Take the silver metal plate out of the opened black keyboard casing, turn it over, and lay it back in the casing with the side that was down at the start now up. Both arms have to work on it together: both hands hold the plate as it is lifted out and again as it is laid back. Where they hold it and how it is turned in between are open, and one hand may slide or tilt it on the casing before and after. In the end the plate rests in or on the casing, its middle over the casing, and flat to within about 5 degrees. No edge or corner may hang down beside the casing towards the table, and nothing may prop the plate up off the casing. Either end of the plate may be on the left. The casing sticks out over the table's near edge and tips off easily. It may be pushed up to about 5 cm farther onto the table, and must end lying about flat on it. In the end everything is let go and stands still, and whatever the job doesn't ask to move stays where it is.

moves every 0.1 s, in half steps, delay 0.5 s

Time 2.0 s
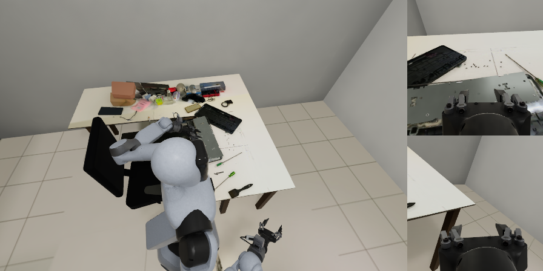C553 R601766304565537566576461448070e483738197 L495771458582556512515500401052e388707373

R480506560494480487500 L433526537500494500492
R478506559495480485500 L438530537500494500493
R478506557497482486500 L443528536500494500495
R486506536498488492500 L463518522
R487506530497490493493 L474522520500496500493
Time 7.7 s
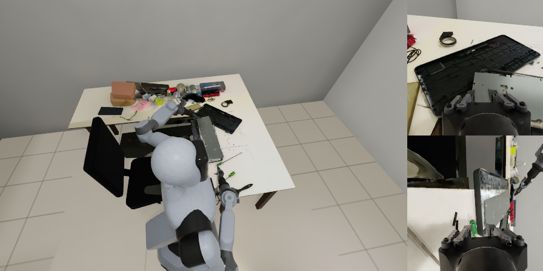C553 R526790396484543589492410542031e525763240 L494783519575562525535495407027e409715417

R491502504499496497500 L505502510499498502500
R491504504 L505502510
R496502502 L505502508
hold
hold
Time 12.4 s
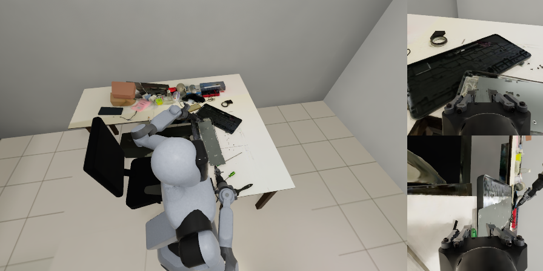C553 R521792399482545587486411543031e526764244 L499783507572563529538499408027e403716407

R497508521e522494518 L486474445532502512500
R502504508501500498486 L488480442531502511500
R499496502502500501486 L494482440531502511500
R501488498503500502488 L497484440531502511500
R499478497506500501495 L499484436531502511500
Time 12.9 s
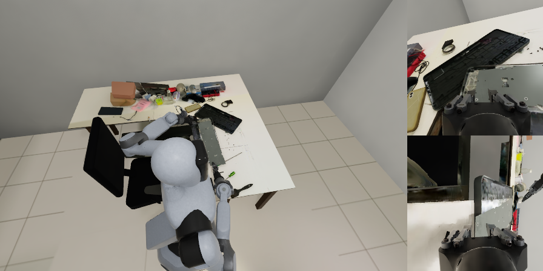C553 R517794408481545588487411543031e525766252 L490777498564560548537530412027e393713388

R497460498509500501495e514494488 L500488437531502511500
R494450499509502501500e516492489 L503490437531502511500e488458458
R493440500512502500495 L506492436531500511500e488452474
R489436503513500501500 L509498431527502514500
R488434504514500504500 L512502433528502512500
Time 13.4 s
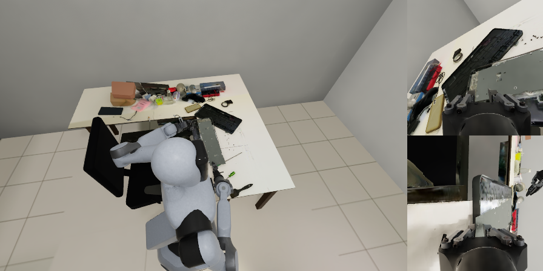C553 R517794410481543588487410542016e527765254 L486772486558550564532559426027e388709369

R491434507514500504500 L514500438529500510500e497480498
R496456502509502501500 L510506460513500505500e491470530
R498464503507502500491 L518510462512504507500
R495464504506500501491e514494499 L516504465520502510500
R497464505506500501500e518494501 L518512462516500508500e499506532
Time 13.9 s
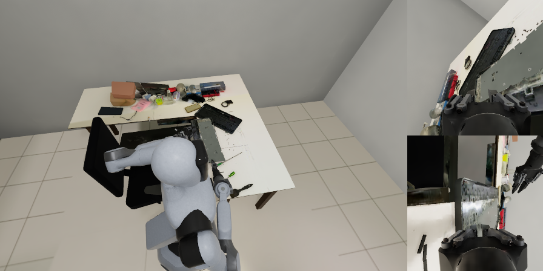C553 R515782410481536592488407534010e529764252 L486768472553535577523582447027e386702359

R499478502 L509510477508500502500e496490549
R497486501504500500500 L513514482505502503500
R499484502 L510512487509500505500
R500488500 L514510488510500503500e505516531
R500488500 L512510488508500502500e503510537
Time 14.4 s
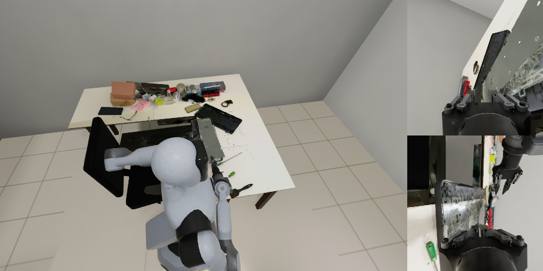C553 R514772411481529594490404527004e529764252 L489767462550524583516592464027e386701360

R499488502503500499498e519492500 L513512489507502504500
R499486502e521492501 L511510490507502504500
R500490500 L511508490505502503500
R500492500502500501499 L510508492505500503500
R500494500 L505506496
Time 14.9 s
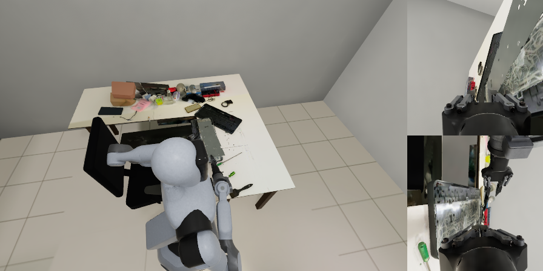C553 R514769412481526594491404525003e531764252 L491769459549518585514595471027e386702367

L504504498e501502510
Le500496512
hold
hold
hold
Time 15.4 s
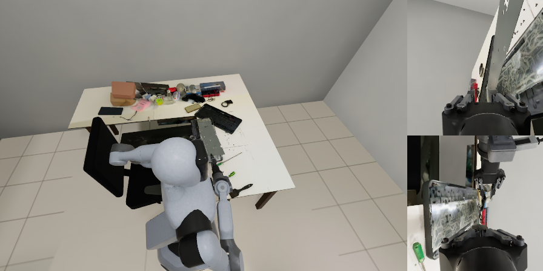C553 R513766412481525595491403523002e533763252 L493770457549515586511596476027e387705369

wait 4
L506522501
L513544505500502500500
L524550519
L529542529502504501500
L532528540
Re516492500 L528520543
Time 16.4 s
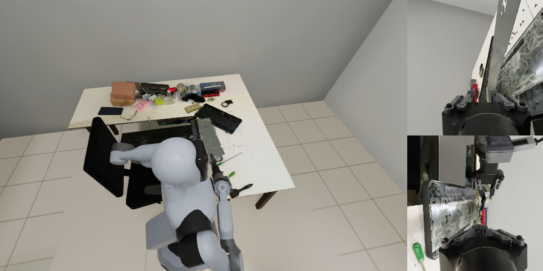C553 R513766412481525595491403523002e533763252 L494771456549515586511597477027e388707371

Re519492500 L519508530
L513502522
L510502518
L506498513500500500473e503512490
L501498505500500500473e501508487
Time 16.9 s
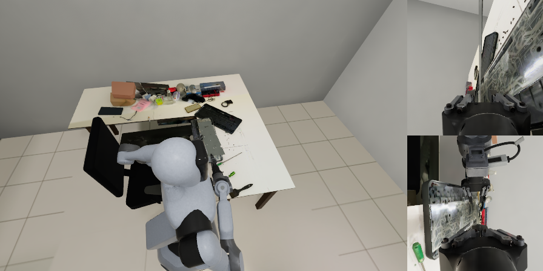C553 R513766412481525595491403523002e533763252 L500781462551515585510597477027e391716376

L498498503500500500483
hold
hold
hold
R500492500 L500496500
